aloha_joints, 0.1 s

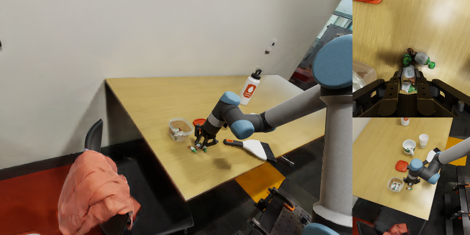R joints -206 -55 115 -156 -87 62, 572 -116 32, 12 1 -99, -99 -3 -12, 19. Camera 296 644 661, 42 -71 -56, -71 -64 29
[-3.600, -0.954, 2.008, -2.728, -1.510, 1.083, 0.23]

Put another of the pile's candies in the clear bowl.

[-3.600, -1.008, 2.006, -2.673, -1.510, 1.083, 0.00]
